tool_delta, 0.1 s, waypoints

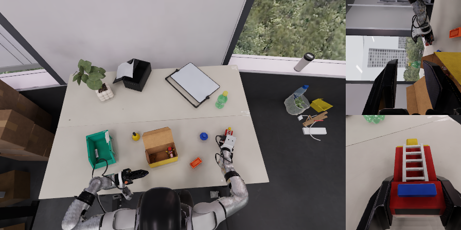R 315 964 319, 32 45 83, 93 -2 -35, 40. L -118 799 102, 96 0 26, 1 100 -2, 30. Camera 1002, 0 90 43, 100 0 0

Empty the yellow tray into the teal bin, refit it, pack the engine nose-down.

R516485481515504498460 L500499500500500500499
